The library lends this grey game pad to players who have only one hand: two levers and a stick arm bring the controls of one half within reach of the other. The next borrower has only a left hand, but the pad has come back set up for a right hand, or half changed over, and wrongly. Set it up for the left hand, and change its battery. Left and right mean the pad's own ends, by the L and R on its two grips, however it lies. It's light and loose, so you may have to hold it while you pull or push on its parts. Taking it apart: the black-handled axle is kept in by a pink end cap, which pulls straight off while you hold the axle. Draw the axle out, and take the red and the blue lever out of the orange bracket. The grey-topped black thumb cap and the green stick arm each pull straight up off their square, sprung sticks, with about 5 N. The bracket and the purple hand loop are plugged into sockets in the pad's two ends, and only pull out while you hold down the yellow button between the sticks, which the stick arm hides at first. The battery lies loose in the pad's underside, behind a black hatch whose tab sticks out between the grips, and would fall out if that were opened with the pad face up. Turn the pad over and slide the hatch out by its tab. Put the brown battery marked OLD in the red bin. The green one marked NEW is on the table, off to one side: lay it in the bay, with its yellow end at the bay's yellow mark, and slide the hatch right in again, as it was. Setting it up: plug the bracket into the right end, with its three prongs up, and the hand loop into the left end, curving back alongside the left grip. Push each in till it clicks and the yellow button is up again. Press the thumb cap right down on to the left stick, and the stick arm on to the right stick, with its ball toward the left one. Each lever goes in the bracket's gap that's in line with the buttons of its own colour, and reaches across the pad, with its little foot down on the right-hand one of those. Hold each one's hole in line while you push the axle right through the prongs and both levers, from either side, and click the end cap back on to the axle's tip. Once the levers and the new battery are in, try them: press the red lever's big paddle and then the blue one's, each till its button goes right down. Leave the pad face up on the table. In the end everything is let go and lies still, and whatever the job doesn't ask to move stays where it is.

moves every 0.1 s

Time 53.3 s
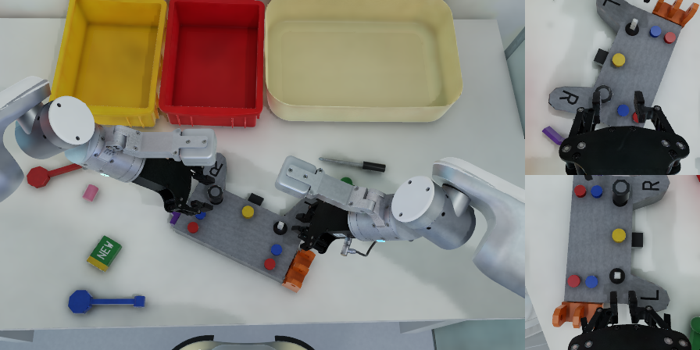C568 R519696310450584519534499594013e615625251 L484690318565576496499496400038e390622262

R446498482498486497494 L493504516501524496500
R461499488499489497491 L495506515502521496500
R472498493500492498500 L496508513501518496500
R488499497499496499500 L497511509500513498500
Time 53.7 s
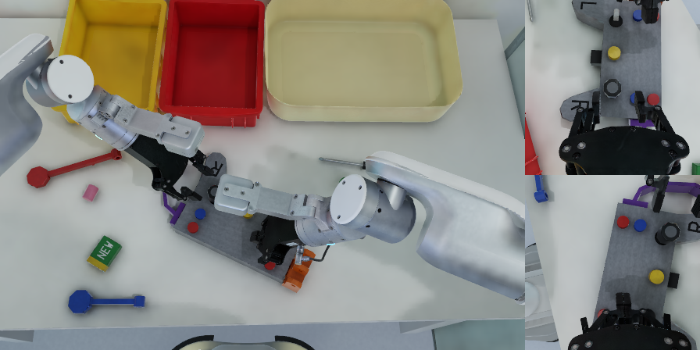C568 R501696304450586509518501598000e605628263 L481692323565572474463499407039e402625272

R496499499 L499513508501508499500
R501499502 L499508504500504499500
L500503501e505496503
Le502494502
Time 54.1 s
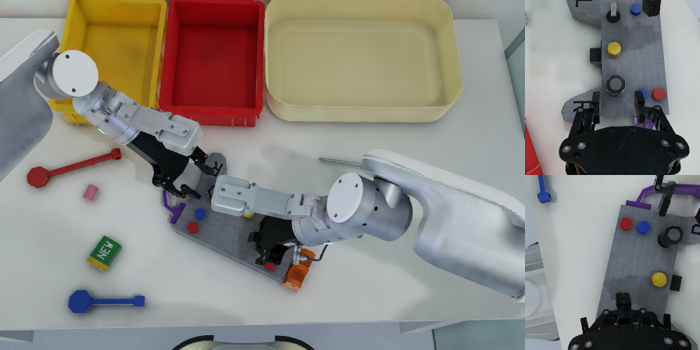C568 R501696304450586508517501598000e604628263 L481694324564570470458500409039e407626275

L499501501
hold
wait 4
R496510501
R493520502
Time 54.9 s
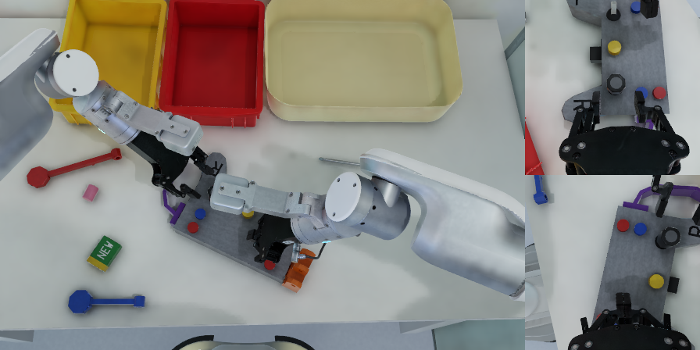C568 R500698305450586509517500598000e604628264 L481694325564571470458500409039e408626276

R492526499500501499500 L507507497
R493525499 L513514495
R497518497 L514516491e507497504
R502511496 L511514492e507494504
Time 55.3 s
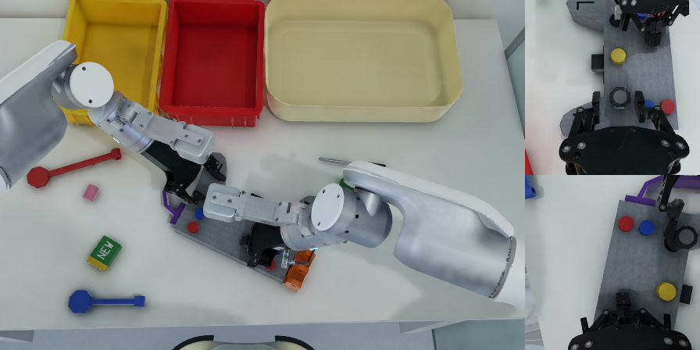C568 R498705305451587509518500598000e601632265 L485698323565570471459500409039e409626276

R503507497 L505510495
R502505498 L505506497
R501503498 L503504498
R501503498 L501503497
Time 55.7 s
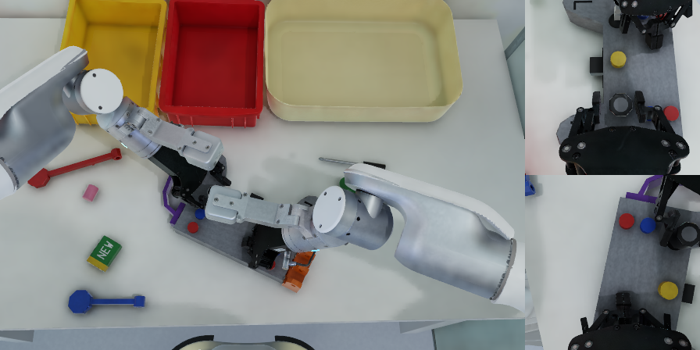C568 R499706304451587509518500598000e601633265 L488701322564571470458500409039e411625277

R501503498 L500502498500500501461
R501503498 L499501499500500501461e502495501
R501503498 L499501500500500500474e502495501
R501503498 L499501500500501500477
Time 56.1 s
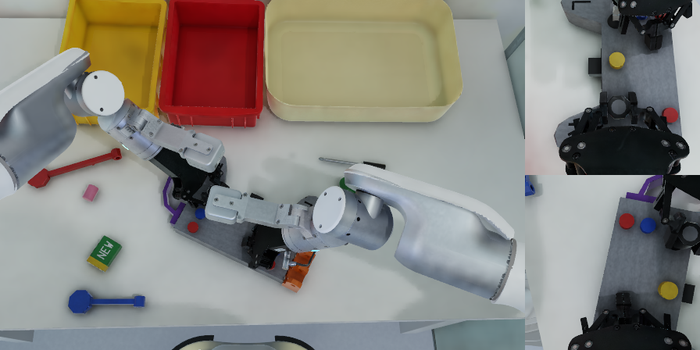C568 R499706305451587510518499598000e601633265 L488701322564571470458500409023e411624277

R501503498 L499500500500500500477
R501503498 L499500500500500500477
R501503498 L499497500
R501503498 L500493500
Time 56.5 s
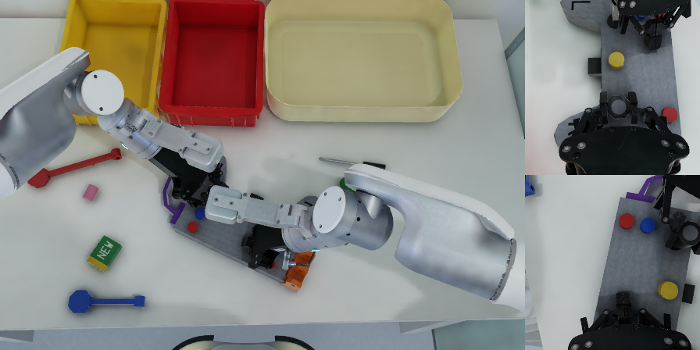C568 R498706305451586510518499598000e601633265 L488701322564571470458500409023e411624277

R501503498 L500487500
R501503498 L500482501
R502503498e500495501 L501484501
R502503498e500495502 L501488500e500486501
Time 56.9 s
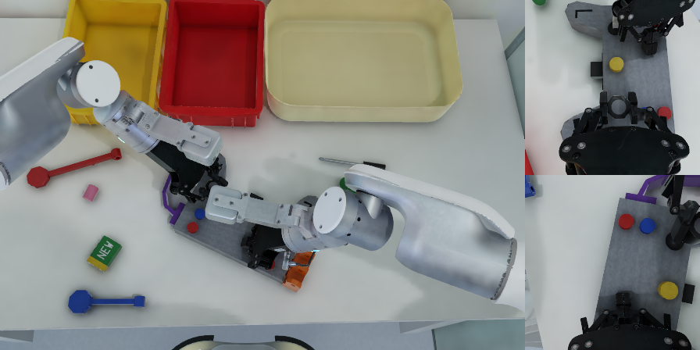C568 R498706305450586510518500598000e602632265 L487696322564571470458500409023e410622277

R502503498 L501493500e501489501
R502503498
R502503498
R502503498
R502503498
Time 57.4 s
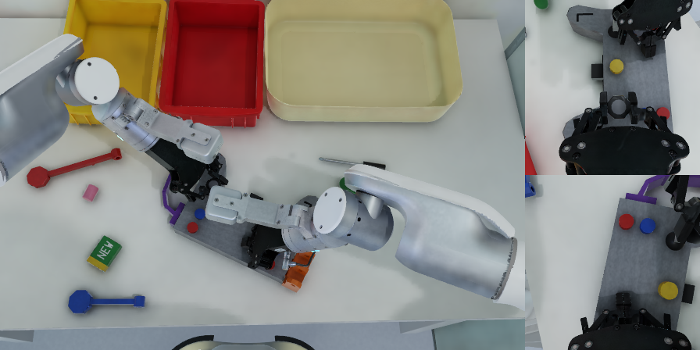C568 R498706305450586510518499598000e602631265 L488694322564571470458500409023e410619277

R502503498
R502503498
R502503498
R502503498
R502503498
R502503498
R502503498
R502503498
R506485498
R510467498
R525461507501503501500
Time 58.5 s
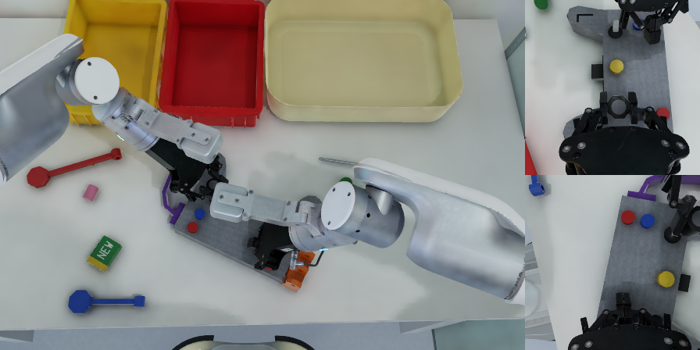C568 R502699303451587508519501598000e605628262 L488694322564571470458500409023e410618277

R541466512502507502500
R553474515502509502500 L517492491
R555477514502509503500 L534483483e504480502
R551481514502509502500 L545486477501501500490e509482504
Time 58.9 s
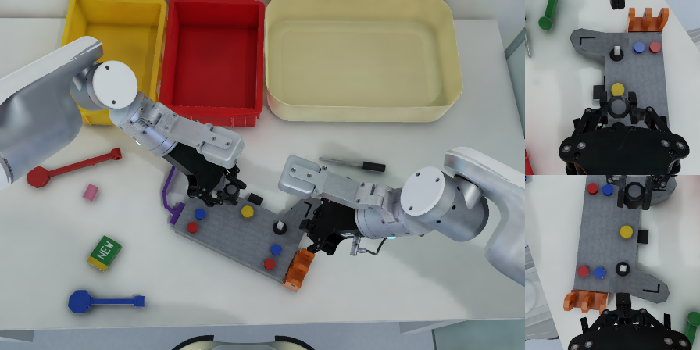C568 R524690308450585515531501595000e617621249 L497690318564571471459500409023e411615278

R545483512502508502500 L546497476
R532486509501506502500 L541503477
R524490508501505501500 L535504482
R511493505 L523509489
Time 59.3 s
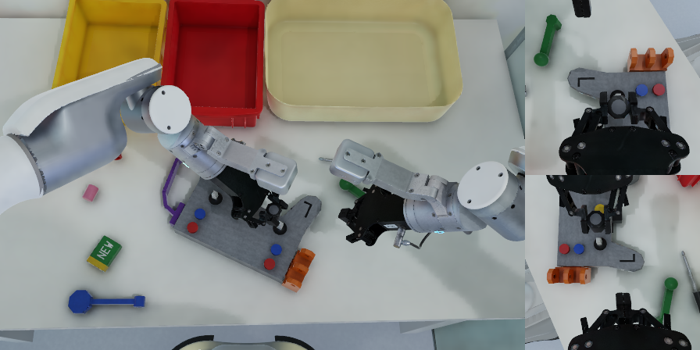C568 R536686311450584520538501592000e622618240 L512692310563571471458500409023e416614280

R503495503 L514513492
R499496502 L506509496
R499496502 L502504499
R499497501
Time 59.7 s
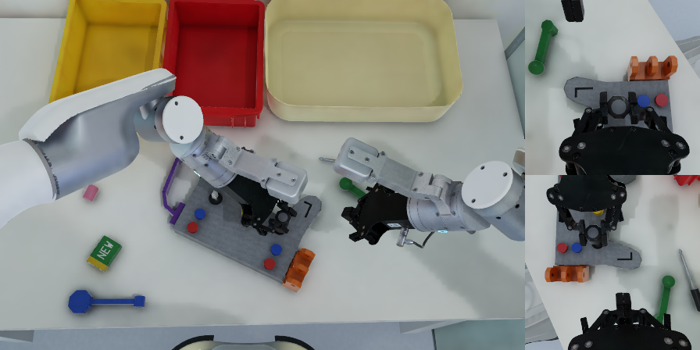C568 R536686311450584520538500592000e622618239 L515694309564571470458500409023e418615281

R499497502
R499498501
hold
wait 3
L499505499500499501490
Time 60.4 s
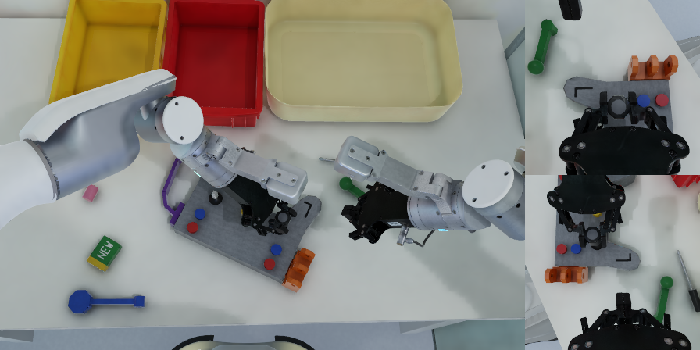C568 R536685312450584521538500592000e622618239 L515695309564571471458500409023e418616281

L499509499
L499510498
L500508499
L499507500
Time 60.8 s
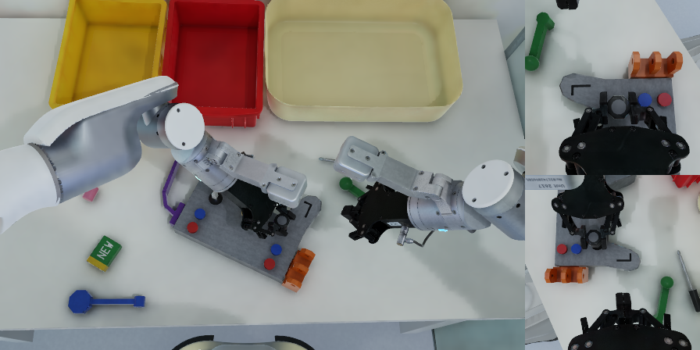C568 R536685312450584521538500592000e622618239 L515698309563572471458500409023e419617281

L499508500
L499508500
L499507499
L499506499
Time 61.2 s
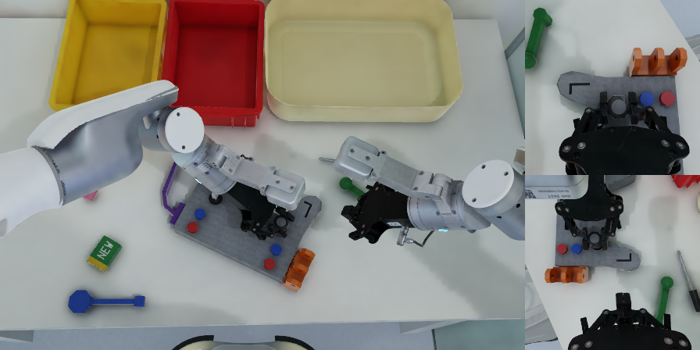C568 R536685312450584521538500592000e622618239 L515701309563572471458500409023e419619281

L499506499
L499504499
L498502500
L498502500
L498502499
L498502499
L498502499
L499502499
L499502500
L499502500
L499502500
L499502500
L499502500
L499502500
L499502500500500500516
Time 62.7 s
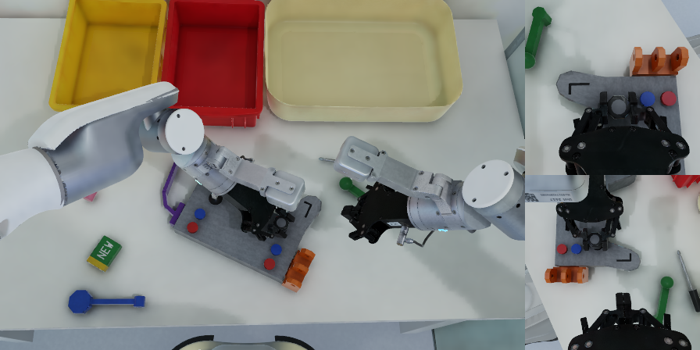C568 R536685312450584521538500592000e622618239 L515701309564571471458500409023e419619281

L499502500500500500516
L499502499500500501513
L502496501
L502496501
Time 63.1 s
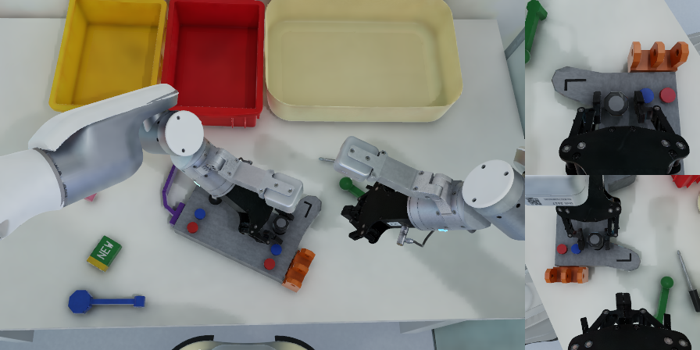C568 R536685312450584521538500592000e622618239 L514703309563572471458499409037e419619281

L502497500
L502498500
L497481502
L493464503501500501500
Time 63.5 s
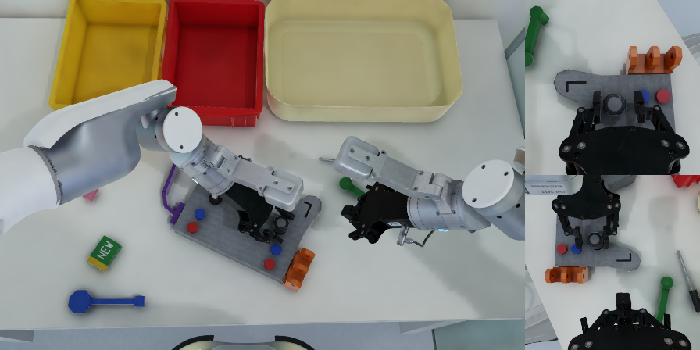C568 R536685312450584521538500592000e622618239 L514700308563572470458499409037e418618281

R476506504502502504500 L470474509503500504509
R452512508503505507500 L449492510503500506509
R441517503502504508500 L438503512503498508514
R441517503503504508500 L439504511503499508509
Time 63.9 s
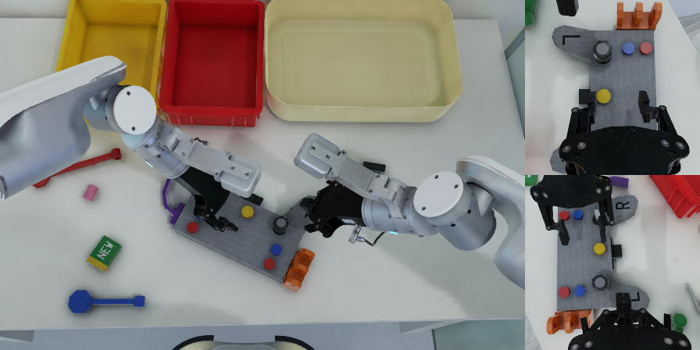C568 R518689316444577530545498589000e617625248 L493694313556579475459500409050e408610276

R448516502502504507500 L439504511503499508511e474497484
R454515501501503507500e480530518 L439505511503499508507e475498484
R467511502501503505500e484526512 L449507510502499505500
R475509500500502504500 L456513509502499505500
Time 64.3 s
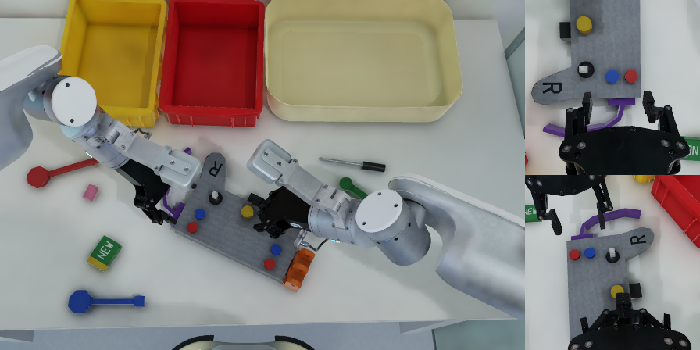C568 R502693317440572535550499587000e610634255 L473696317549584478459500409058e400609271

R487505500 L470518505501499504500
R497504499 L482519502
R501502500 L492512500
R501502499 L496505499
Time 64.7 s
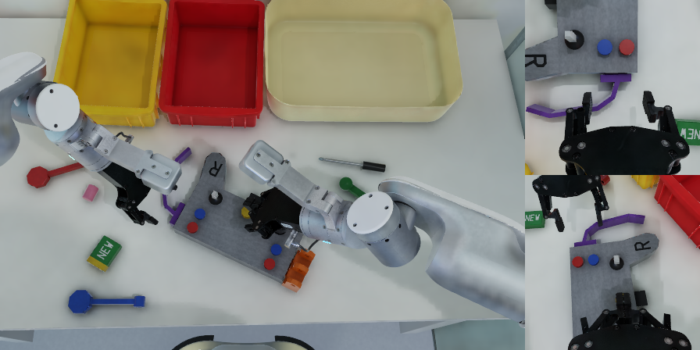C568 R499694318439571535550500587000e609636256 L464702318547586479460500409058e398611270

R501502499 L499502500
R501502499 L499502500
L499501499
L499501499
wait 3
R496511503 L504509498501500501500
R493522505 L509517497
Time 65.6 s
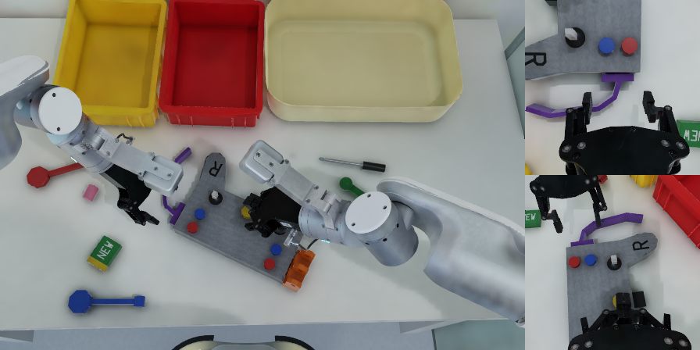C568 R499697319439570536551500586000e608637256 L465704318546587481460501408058e398612270

R493525501 L511518494
R496521500 L509515495
R499515499 L506511497499499500500
R500511497 L504509498
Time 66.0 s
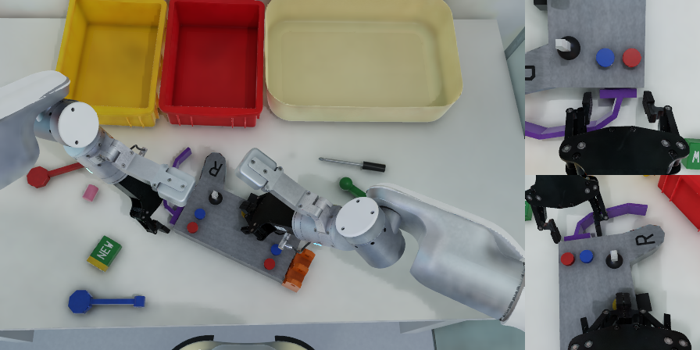C568 R498704319439570536550500586000e606639257 L468710317546587480460500408058e400614272

R500508497 L502505499
R501508497 L501502499
R501506497
R500505497
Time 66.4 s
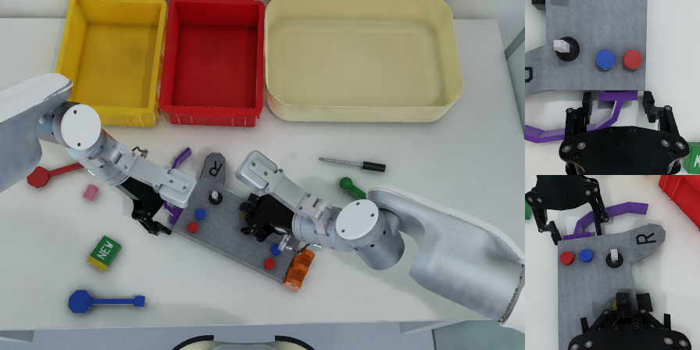C568 R497705319438570536550500586000e606640257 L468710317546586480460500408058e401615272

R500505497
R501505497
R501505497
R501505497
R501504497
R501504497
R500504497
R500504497
R501504497
R501504497
R501504497
R500504497 L500500500500501500500
R500504497 L501499500500503501500
R501504497 L501499500500502501460
R501504497 L500500501501501500460
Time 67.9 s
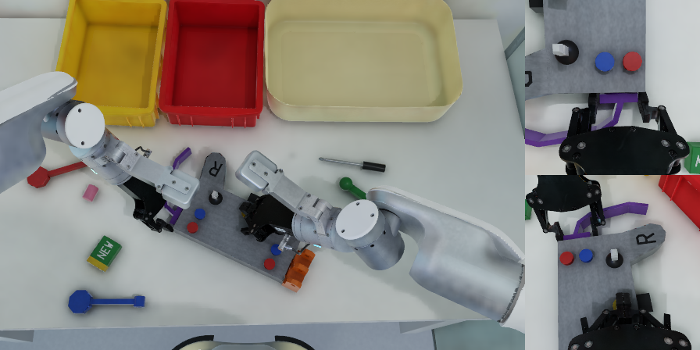C568 R497705319438570536550500586000e606640257 L469710316545587479459499409047e402615273

R501504497 L499500501501500500460
R500504497 L499499501500500500461
R500504497 L499499501500500500461
R501504497 L500500500500500500461
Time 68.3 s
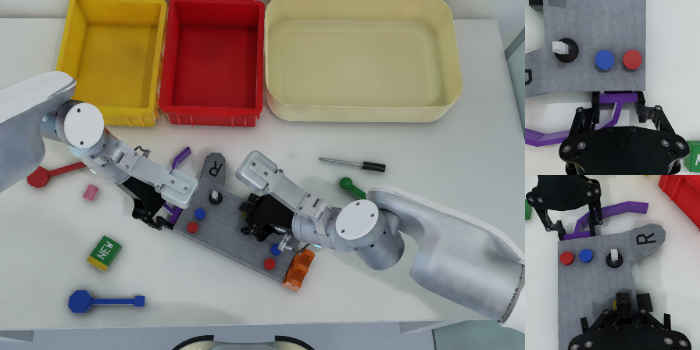C568 R497705319438570536550500586000e606640257 L469710317545587479459499409039e401615272

R501504497 L497500501
R501504497 L494500503
R500504497 L488500506
R500504497 L484500508
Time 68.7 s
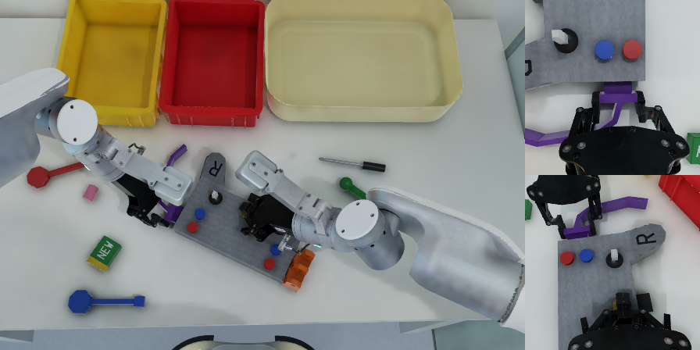C568 R497705319438570536550500586000e606640257 L466710318545587479458500409039e401615272

R501504497 L483500508
R501504497 L485500507
R501504497 L489500505
R501504497 L491501503
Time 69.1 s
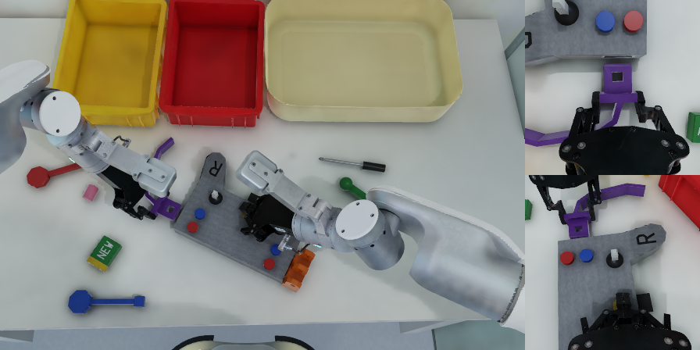C568 R497705319438570536550500586000e606640257 L460710321545587479458500409039e401615272

R500504497 L495501500
R500504497 L498500499e501496501
R501504497 Le502496501
R501504497
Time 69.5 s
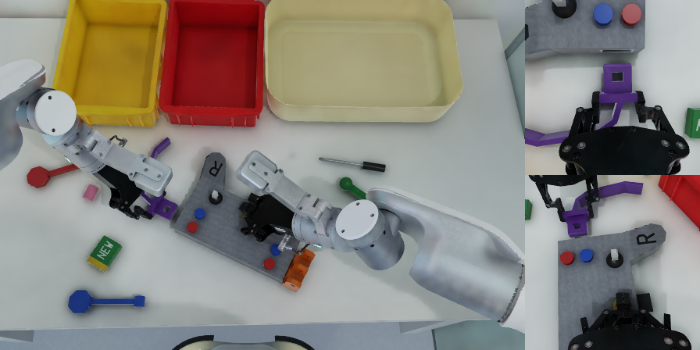C568 R497705319438570536550500586000e606640257 L459710321545587479459499409039e400614272

R501504497
R501504497
R501504497
R500504497
R500504497
R501504497
R501504497
R501504497
R501504497
R500495497 L490485497500497500490
R500485497 L480469493500494500490
R500481499 L461476483501487500490
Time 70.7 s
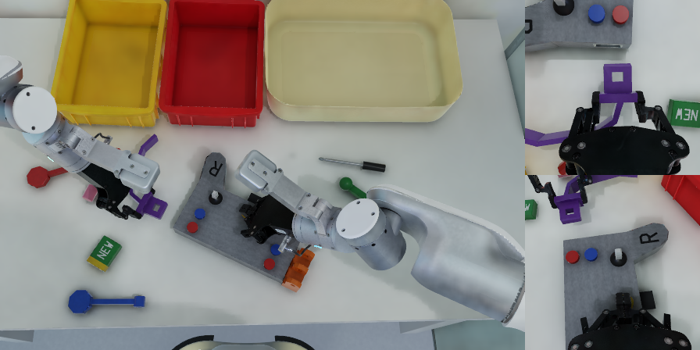C568 R498703318439571534550501587000e606639257 L456704319546587481462499407039e396611268

R500482502 L449490473501482499490
R500488503 L443498467499479499490
R500494503 L445496468500479499490
R500497502 L445496468500480499490e465515427
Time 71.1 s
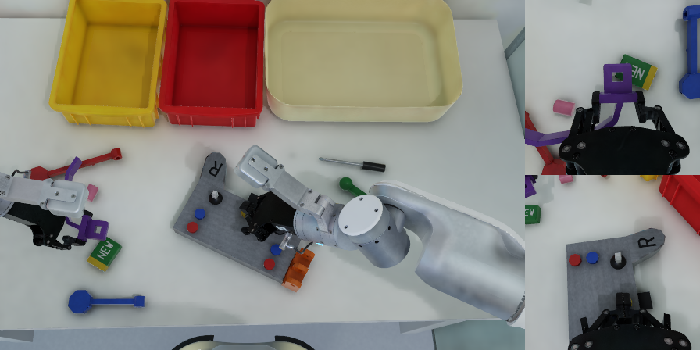C568 R498699318439571535550501587000e607638257 L430701306550587496493500400039e376610241

R500497502 L446497469500479499490e474521425
R500497502 L455510475501482499490
R500497502 L464523479500486499490
R499497501 L480523486499492500490
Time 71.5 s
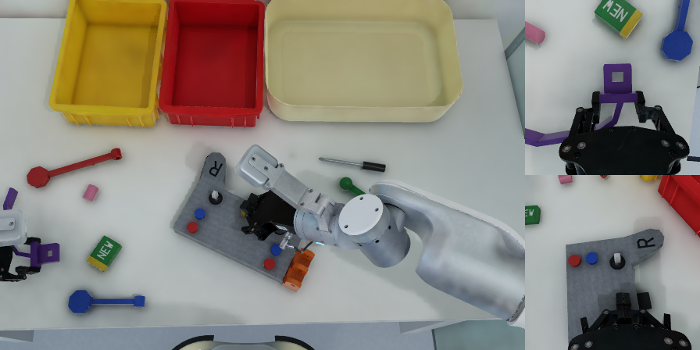C568 R498699318439571535550501587000e607638257 L415705297550586508515501401039e370616220

R499498501 L492519494
L499512499
L499509498
L499505499
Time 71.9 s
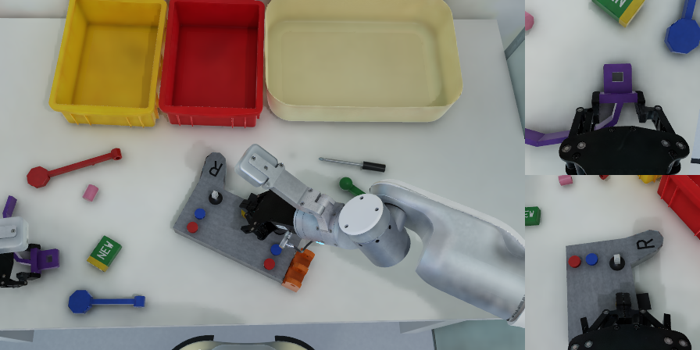C568 R498699318439571535550501586000e607638257 L413710296550586509517500402039e370616220

L498502499
L498501499
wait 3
R509485490498499495514 L499501500500500500520
R519471480495499490510 L500501500500500500520
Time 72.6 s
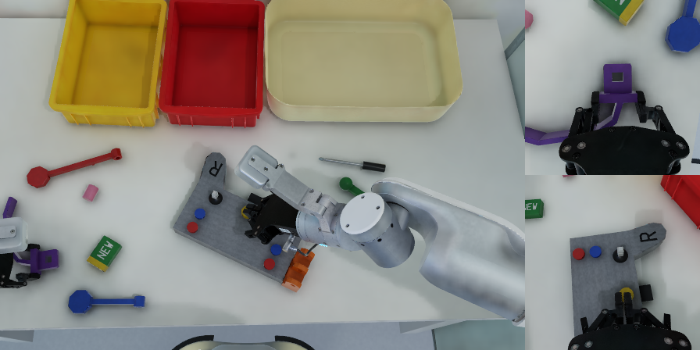C568 R500696315443576532550501587006e608636257 L412711295550586509517500402047e370616220

R521474480496498489523 L505483501500500500515
R520488481496498490516 L510466502
R513497487497499493527 L532470512502500499492
R507498494499500497519 L551484516502500500492
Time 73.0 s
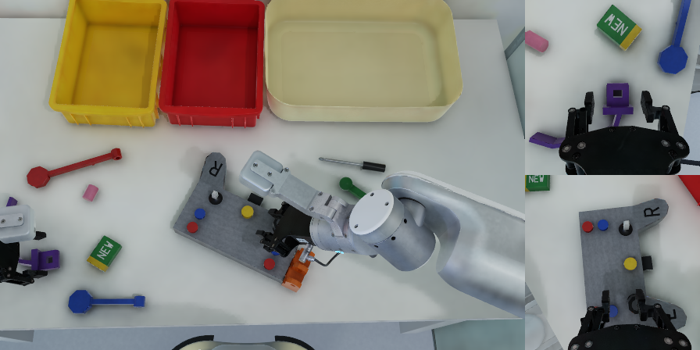C568 R507691308452584526548500588036e610630256 L421702298550586509519500402052e370616220

R509499490498499496527 L560491513500502500487
R514500486496499493518e503483501 L560492514500502500490
R518500482495499491522e503478503 L559494513500501501486e509499537
R524500480495498488514 L559494512500501500490e512503538
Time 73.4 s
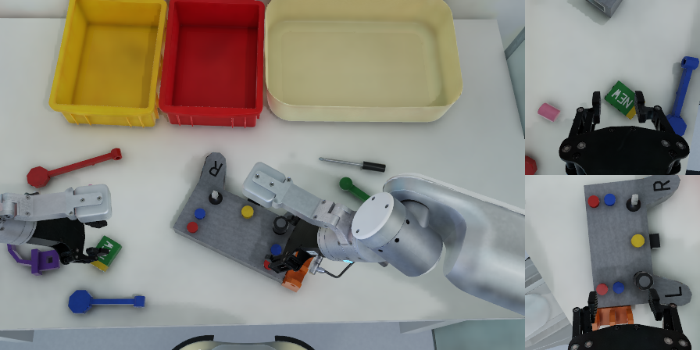C568 R512691302459589521547501588062e611626257 L442700303549587509519500402038e373613233

R526508476494498487508 L561494512501502499486
R526516474494498487500 L559495513501502500490
R517521481495498492500e500489502 L560494513500501500486
R508521491498499496500e499488504 L559493513500501500490
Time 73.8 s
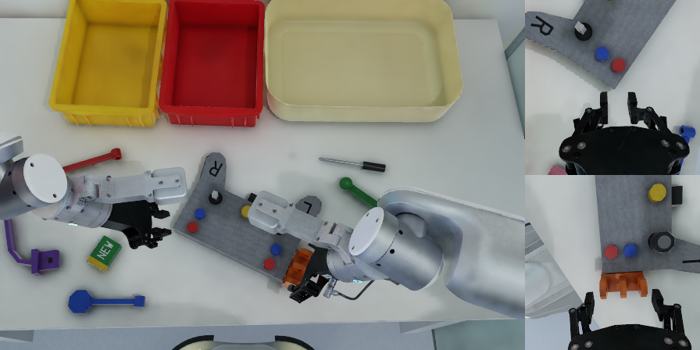C568 R521697293473596512544501590069e611622257 L467697309549587509519500402022e380613250

R506512498 L559493514500501500487
R501504498 L559494514501501500491
L552494512501501500491e531513532
Re498483504 L544495510500501500495e529513526
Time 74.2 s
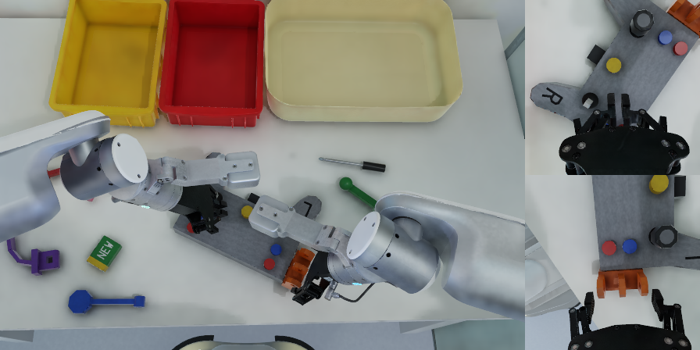C568 R523700293476596512545500590069e611621258 L489695314549587509518500402007e393616266

Re498478505 L534496509500500500493
R502500501 L526497506
L513498504
L505498501
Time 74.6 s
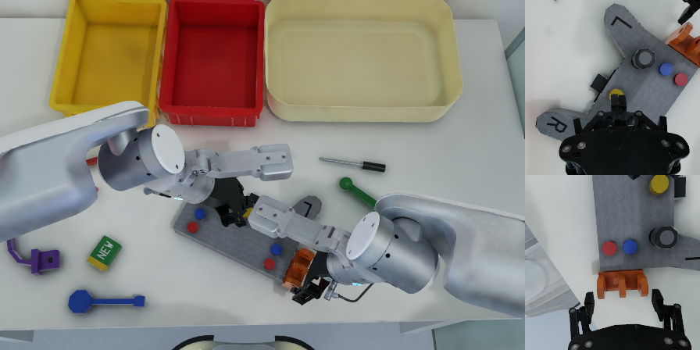C568 R522700293476596512544500590069e610617259 L500694316548587509517500402000e401618272

hold
hold
hold
hold
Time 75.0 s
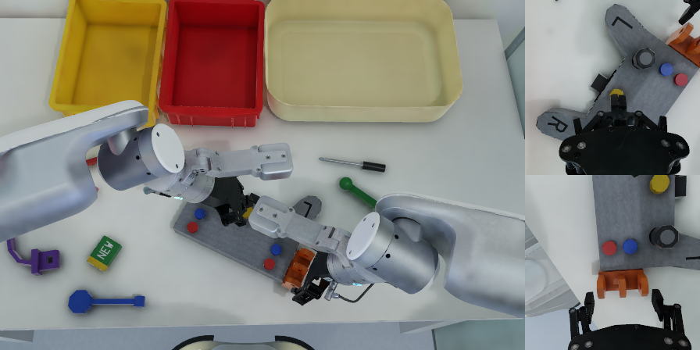C568 R522700293476596512544500590069e610616259 L500694317548587509518500402000e401618272

hold
hold
hold
R497509501 L503512501
R495518503 L505523501
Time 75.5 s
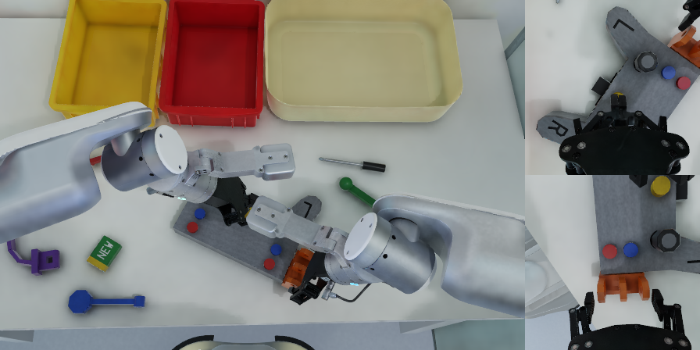C568 R521702293475596512544500590069e609616260 L501697317549587509518500402000e402619273

R496521502499499500500 L503525499
R496518501e491496510 L501522498
R497514501e491491510 L499516498
R500509502 L497513498
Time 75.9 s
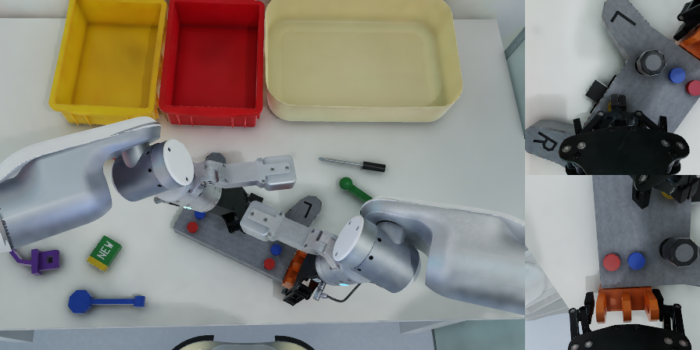C568 R519708293475596511543501590069e606616263 L502704316549587509517500402000e403622273

R501504501 L497509499
R501502501 L496508499
Re497494503 L496506499
Re497494503 L497504499
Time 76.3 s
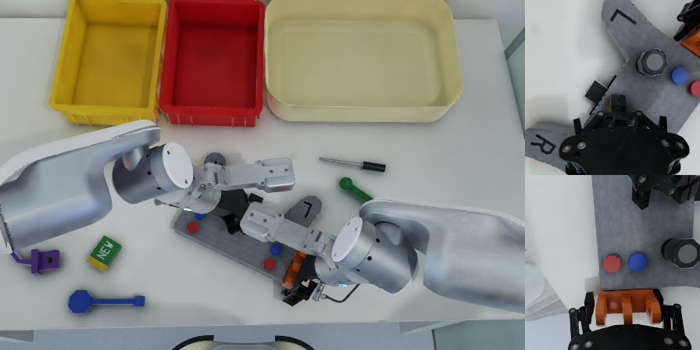C568 R519709293475596511544501590069e606615264 L502705316550586509517500402000e403623273

R501500502 L497504499
L496504499
L497504499
L497504499
L497504499
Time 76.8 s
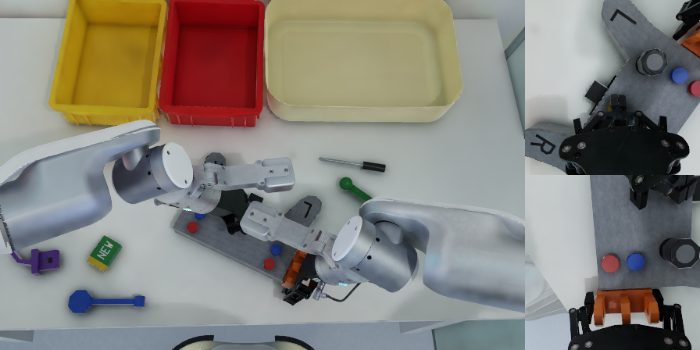C568 R520709294475596511544501590069e605614264 L502705316550586509517500402000e403623273

L497504499
L497504499
L497504499
L497504499
L497504499
L497504499
R500499500500499499500 L497504499
R501499500499499498500 L497504499
R501499500499500498460 L497504499
